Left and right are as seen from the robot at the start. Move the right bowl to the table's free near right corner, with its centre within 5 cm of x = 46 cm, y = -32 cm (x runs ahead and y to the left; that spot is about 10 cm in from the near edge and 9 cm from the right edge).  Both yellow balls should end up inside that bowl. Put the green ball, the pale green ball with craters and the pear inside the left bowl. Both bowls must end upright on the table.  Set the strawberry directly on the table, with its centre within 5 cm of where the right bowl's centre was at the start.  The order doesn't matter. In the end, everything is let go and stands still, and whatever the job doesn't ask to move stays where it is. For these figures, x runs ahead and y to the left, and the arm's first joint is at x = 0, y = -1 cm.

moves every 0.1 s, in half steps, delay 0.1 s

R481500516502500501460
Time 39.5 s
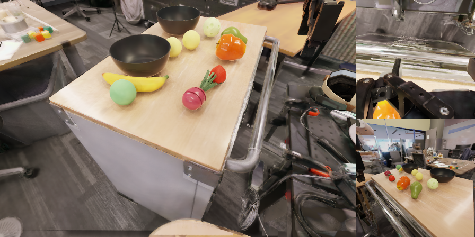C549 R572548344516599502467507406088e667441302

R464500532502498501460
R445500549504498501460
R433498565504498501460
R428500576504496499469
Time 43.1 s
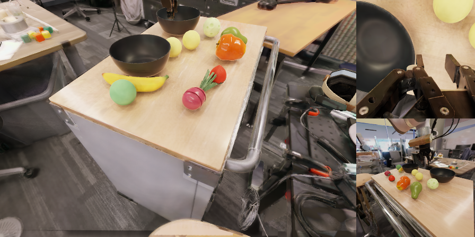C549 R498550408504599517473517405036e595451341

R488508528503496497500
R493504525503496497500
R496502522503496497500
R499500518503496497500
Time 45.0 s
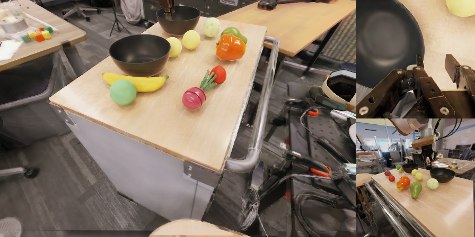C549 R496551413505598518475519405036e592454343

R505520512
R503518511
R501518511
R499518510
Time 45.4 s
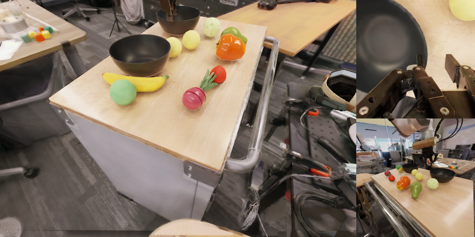C549 R497553414507598518475519405036e592455343

R499520510
R499520512
R499522512
R499522512
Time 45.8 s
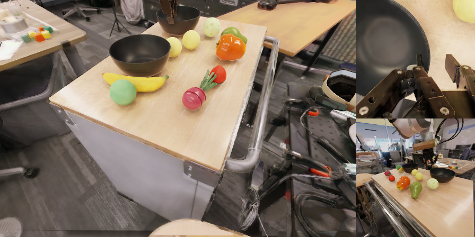C549 R498556415507598518475519405036e591456344

R499522510
R498522508
R498522508
R498524506
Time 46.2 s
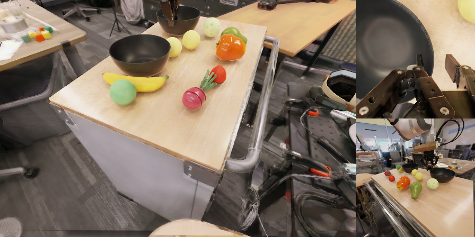C549 R498558416507598518475519405036e591457345

R500524506
R500524506
R500524506
R501520504
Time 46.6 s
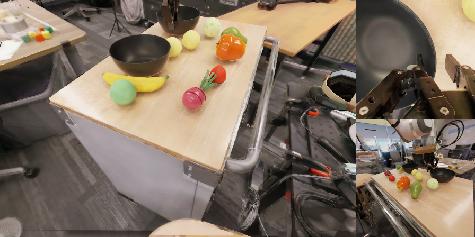C549 R498561417507598518475519405036e590458346

R501514502
R501508502
R502504501500500506464
R500502500500500506464
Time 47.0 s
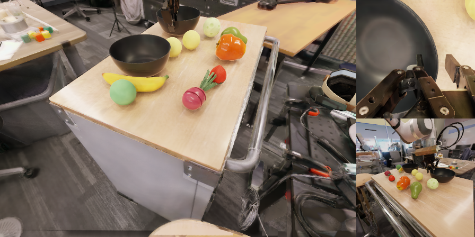C549 R498563417507598518475519405035e589458346

R500500500500500506467
R502500499501500504476
R503494495499500504485
R503490495499500502493
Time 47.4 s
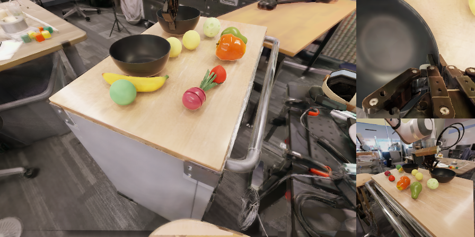C549 R497563418506598518475519405007e589458346

R504484493499500502493
R504480493499500502493
R504478493
R504480493
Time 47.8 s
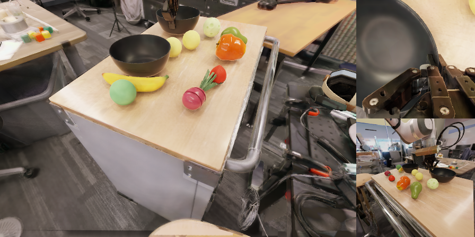C549 R497562418505598519475519405007e590458346

R506484493
R506486491
R506488491
R506488491
R506488491
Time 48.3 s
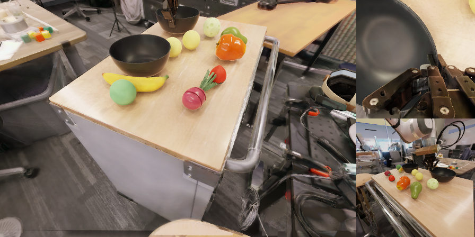C549 R497561418505598519475520405006e590458346

R506492491
R506494491
R504498493
R502502494
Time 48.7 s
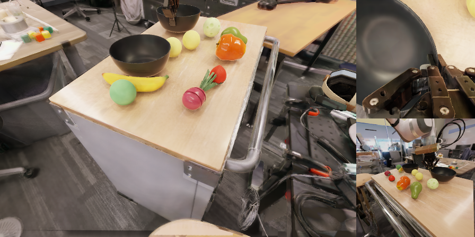C549 R498560418505598519475520405006e591457346

R499502496
R497502497
hold
hold
hold
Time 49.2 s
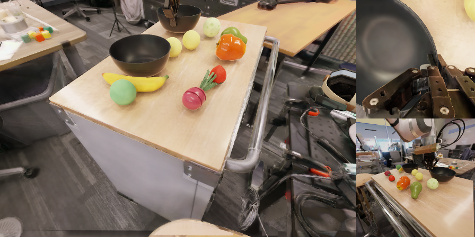C549 R498560417505598519475519405006e591456345

hold
hold
hold
R499476504
R499452504
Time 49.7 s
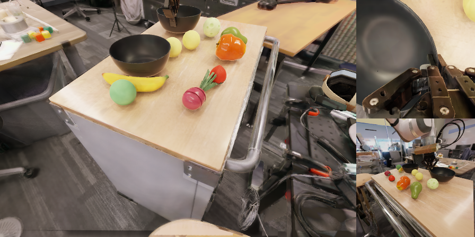C549 R498560417505598518475519405006e591456345

R508426502
R516410502
R535408499
R550416499
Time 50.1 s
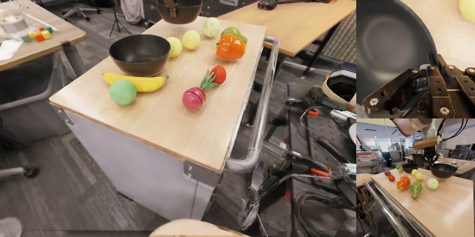C549 R499551417505598518475519405006e594454344

R571434498
R588452497
R601472494
R608484492
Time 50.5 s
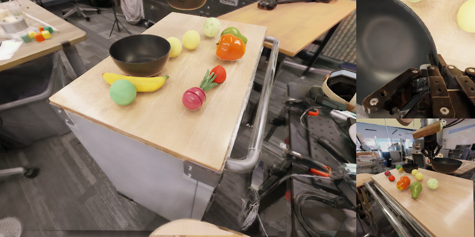C549 R507540418505598518475519405006e601448341

R610494490
R608498490
R604502491
R603502493503500505494
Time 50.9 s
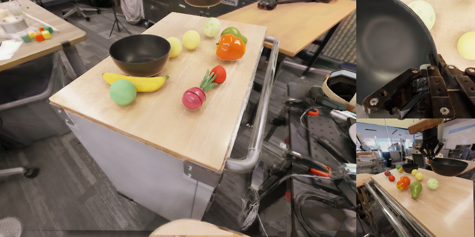C549 R524538417508598516475518405006e611442336

R603502495503498505494
R601502494504498507494
R600506496504498507494
R599510495505498505494
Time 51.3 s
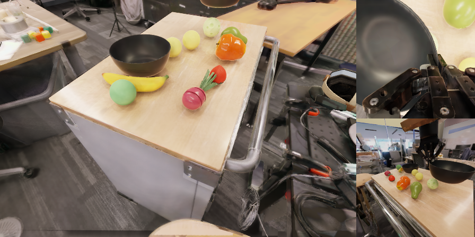C549 R537539416508598516475517405006e619439332

R597522495505498505494
R592532498507498506494
R581550499507498506494
R572560501507498504494
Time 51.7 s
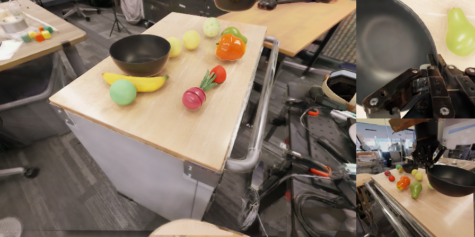C549 R550542415507599514474516405006e626436328

R549546503509498505494
R533546507510498503494
R523544508510496503494
R520542512510498503494
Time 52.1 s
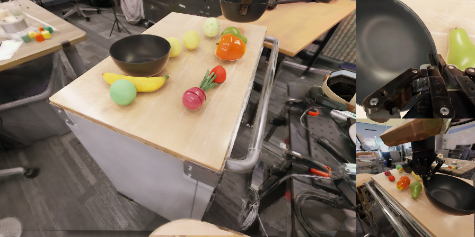C549 R558551413506599514474515405006e629436327

R515534514510498503494
R510532517508498500494
R505530520508498500494
R501530521508498500494
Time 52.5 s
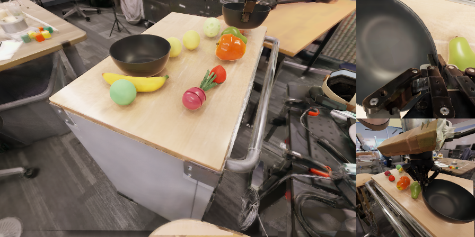C549 R560556412505599514474515405006e629436327

R500528523508498500494
R500526523508500500494
R502524523510500501494
R500524523510500503494
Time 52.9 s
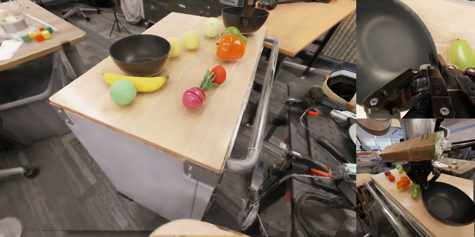C549 R560560412506599514475515404006e627436329

R501522521510500503494
R501516521508500502494
R501516519508500500494
R503514519506502500494
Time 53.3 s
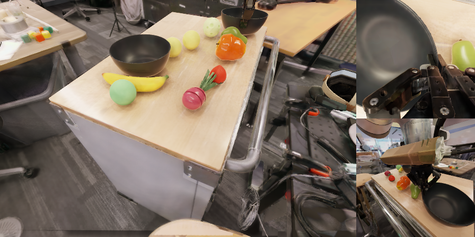C549 R560561413505599515475516404006e627436329

R502514517506502500494
R502514517506502500494
R502514517506502500494
R502514515506502500494
R501510511
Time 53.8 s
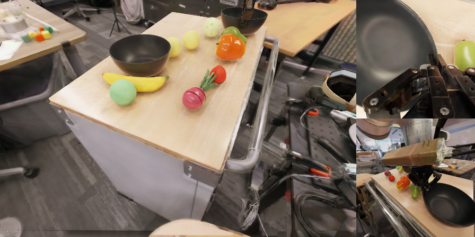C549 R560561414505598517475517405007e626437330

R502506507
R501502502
hold
hold
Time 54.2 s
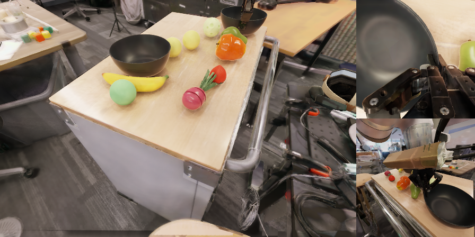C549 R560562415505598518475519405007e626437330

hold
R502500499500500500524
R502500499500500500524
R502500499500500500523
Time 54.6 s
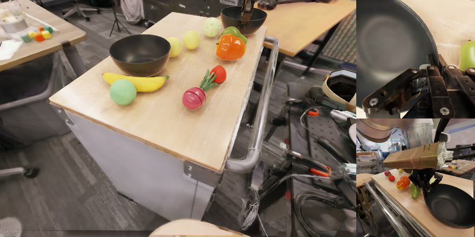C549 R560563415505598518474519405012e626437330

R498496499500500500514
R494492500501498502505
R494492500
R494492498
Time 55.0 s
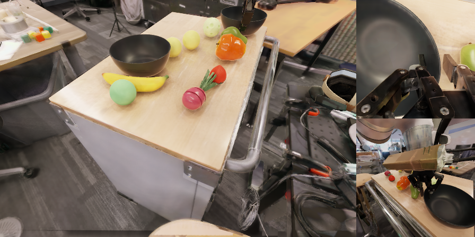C549 R560563415505598518474519405030e625437331

R497494497
R499494498
R499494498
R499494498
R499496498
R496474493
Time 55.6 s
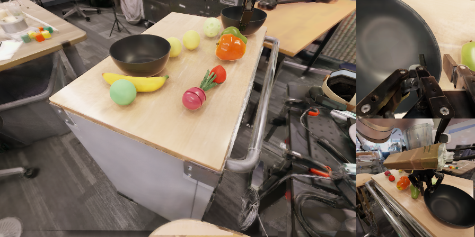C549 R560563415504598519474519405030e626437330

R492454490
R475438491494500498500
R462430494490500499500
R439446502485500500540
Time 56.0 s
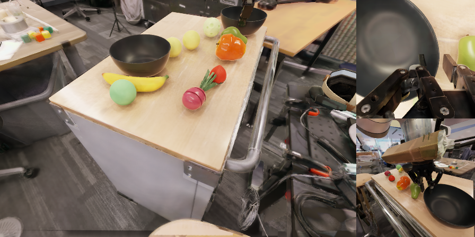C549 R558556415504598519474520405030e627436329

R423466510479500503540
R412488518477500502540
R406506526475500501540
R423516523479500501539
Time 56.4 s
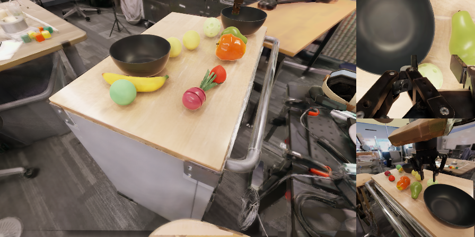C549 R550549416501599514474514405054e626437329

R428524522482498499530
R433526519482498499522
R436524516482498499513
R445520512484500500505
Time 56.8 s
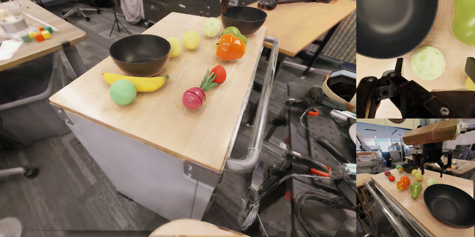C549 R541550419501600508474508404086e618439335

R456526511485500500500
R465532507487498501500
R470534502487498501500
R475534501489498501500
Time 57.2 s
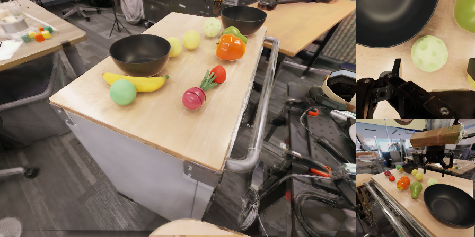C549 R536552421500600505474505404088e614442338

R475532501489500501500
R475530501489500501500
R474530503489500501500
R477526502491498502500
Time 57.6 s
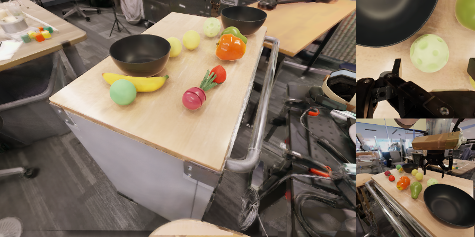C549 R535555421500600503473503404088e612443340

R481522501491498502500
R484518500491498502500
R484516500493500502500
R485514500493500502500
